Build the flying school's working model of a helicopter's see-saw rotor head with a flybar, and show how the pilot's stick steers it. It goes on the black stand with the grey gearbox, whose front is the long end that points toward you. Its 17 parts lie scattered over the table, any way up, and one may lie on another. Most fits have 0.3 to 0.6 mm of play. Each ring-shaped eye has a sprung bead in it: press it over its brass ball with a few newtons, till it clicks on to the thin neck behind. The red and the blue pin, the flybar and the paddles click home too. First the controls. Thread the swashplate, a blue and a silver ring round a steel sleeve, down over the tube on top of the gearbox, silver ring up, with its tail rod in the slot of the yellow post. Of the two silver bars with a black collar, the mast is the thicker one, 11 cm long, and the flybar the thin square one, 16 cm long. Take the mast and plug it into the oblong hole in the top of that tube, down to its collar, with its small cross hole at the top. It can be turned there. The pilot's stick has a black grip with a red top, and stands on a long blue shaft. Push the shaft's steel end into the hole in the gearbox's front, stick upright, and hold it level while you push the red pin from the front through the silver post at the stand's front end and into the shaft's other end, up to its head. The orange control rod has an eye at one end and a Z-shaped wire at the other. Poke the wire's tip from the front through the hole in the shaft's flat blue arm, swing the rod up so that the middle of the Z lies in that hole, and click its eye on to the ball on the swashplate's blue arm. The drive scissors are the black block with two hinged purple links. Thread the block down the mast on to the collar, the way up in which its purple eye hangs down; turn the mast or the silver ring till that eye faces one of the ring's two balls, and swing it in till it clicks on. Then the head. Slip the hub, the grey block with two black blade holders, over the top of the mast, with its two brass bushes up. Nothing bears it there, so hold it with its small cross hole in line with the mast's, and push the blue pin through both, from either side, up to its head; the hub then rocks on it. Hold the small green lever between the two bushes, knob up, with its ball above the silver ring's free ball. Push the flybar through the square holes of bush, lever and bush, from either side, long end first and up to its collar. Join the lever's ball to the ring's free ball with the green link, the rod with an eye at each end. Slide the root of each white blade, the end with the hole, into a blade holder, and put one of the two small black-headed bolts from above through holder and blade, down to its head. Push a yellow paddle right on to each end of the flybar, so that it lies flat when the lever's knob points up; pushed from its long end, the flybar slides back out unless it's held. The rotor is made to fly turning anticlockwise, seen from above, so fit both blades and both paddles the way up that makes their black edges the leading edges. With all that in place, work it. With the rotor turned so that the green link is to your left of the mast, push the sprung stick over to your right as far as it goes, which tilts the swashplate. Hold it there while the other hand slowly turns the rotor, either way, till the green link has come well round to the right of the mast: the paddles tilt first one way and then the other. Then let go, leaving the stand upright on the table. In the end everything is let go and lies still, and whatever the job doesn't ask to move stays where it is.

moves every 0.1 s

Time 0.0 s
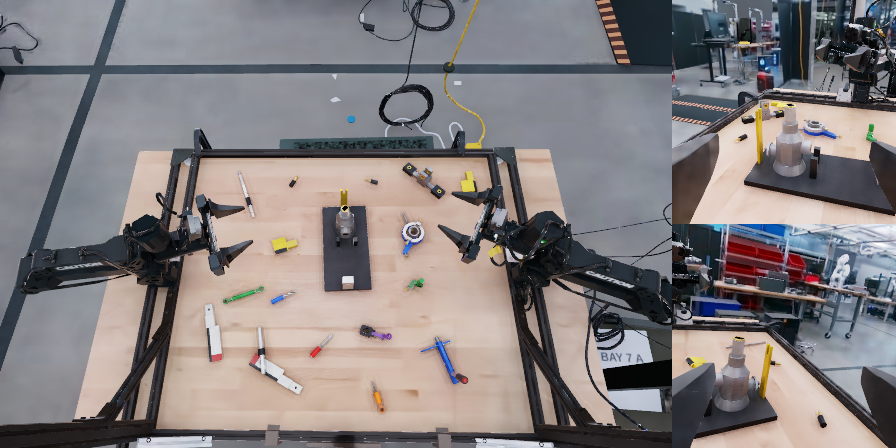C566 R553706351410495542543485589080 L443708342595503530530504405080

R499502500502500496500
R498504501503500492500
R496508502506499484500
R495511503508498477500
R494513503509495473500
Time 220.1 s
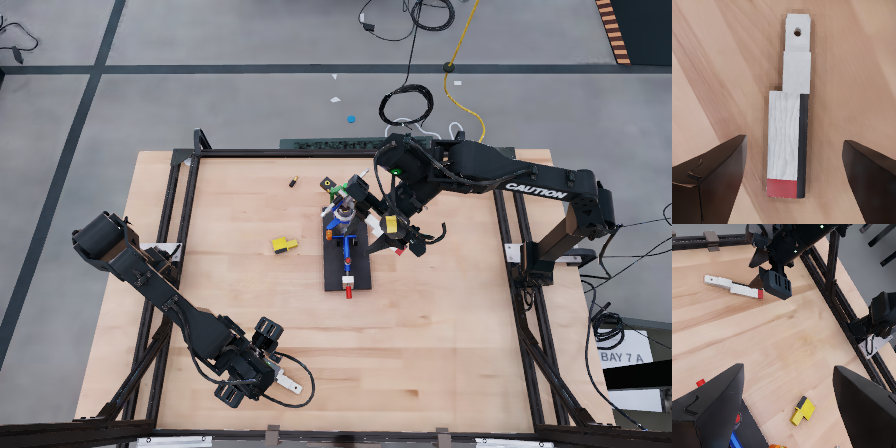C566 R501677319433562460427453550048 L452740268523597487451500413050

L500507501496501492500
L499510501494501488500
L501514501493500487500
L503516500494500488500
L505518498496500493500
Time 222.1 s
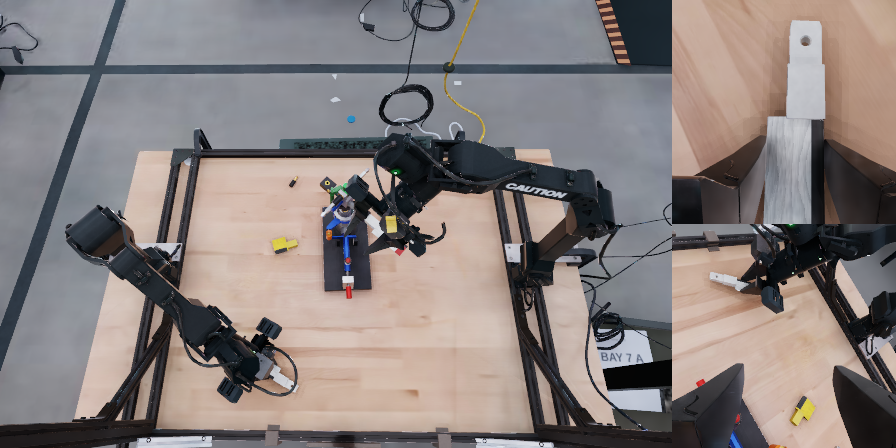C566 R501677319433562460427453550048 L453748268543587476450501413029

L490481506
L493486504
L497492502
L499497500
hold
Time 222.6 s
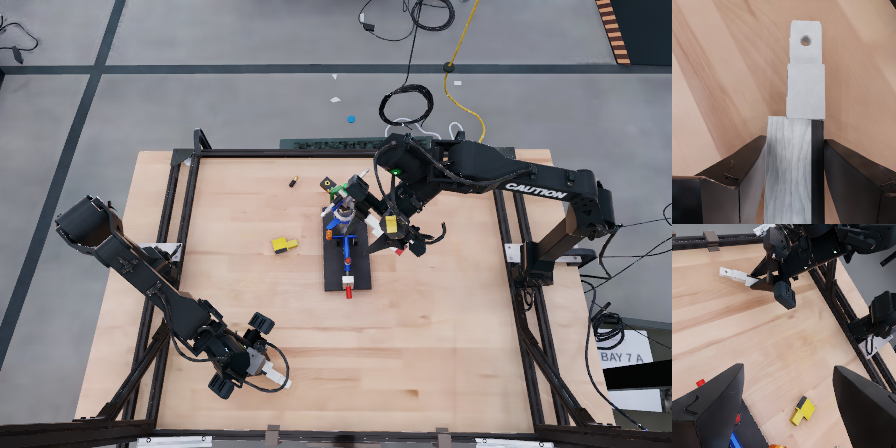C566 R501677319433562460427453550048 L451744270543587476450501413029

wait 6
R499502499502498501500 L503496506502499499490
R497502499504495503500 L506493513505499497490
R494506498508488506500 L512484525510498494490
R491509497512483508500 L516478535515497491490
R489512497514480510500 L516472542517497490490
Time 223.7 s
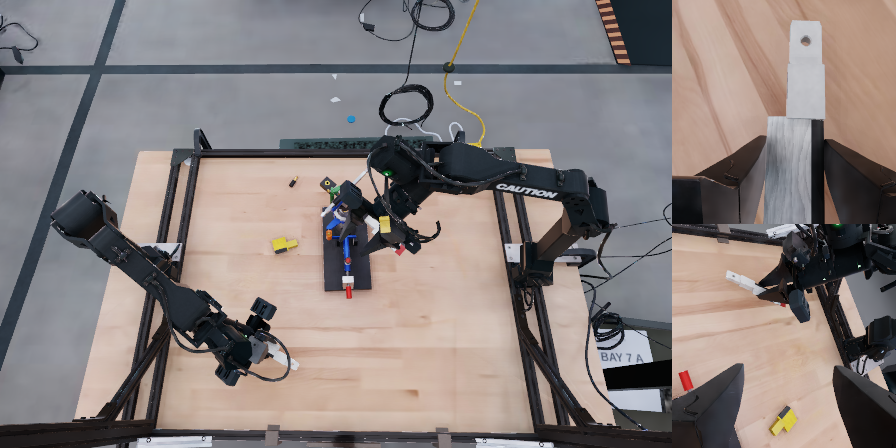C566 R499680318434561457425444534048 L455738279550586488453515413029

R489512497515479512500 L514471545519496491490
R488513497514479513500 L510470546519496492490
R487514498514480513500 L507469546519496493490
R483518497513481513500 L503472541517497494490
R478521495513481513500 L502474536516497495490
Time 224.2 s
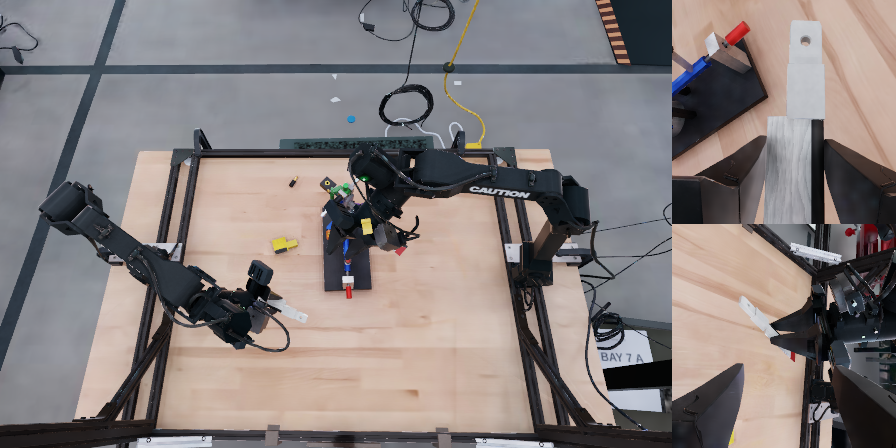C566 R491688316438558447437423489048 L460722303561576520463550422029

R472528495512482513500 L500483524511498498490
R469532495512482514500 L500489515506499499490
R468535494512481515500 L500495506
R469536494513481516500 L500497502
R475532494511484514500
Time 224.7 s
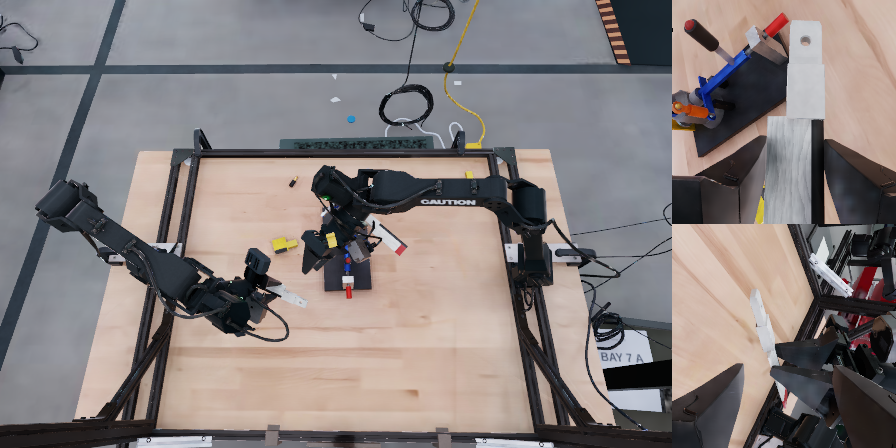C566 R477705313443555439466416457048 L460719308562574527465557426029

R480528495509487512500
R488517496505492507500
R493511497503495504500
R497504499501498502500
hold
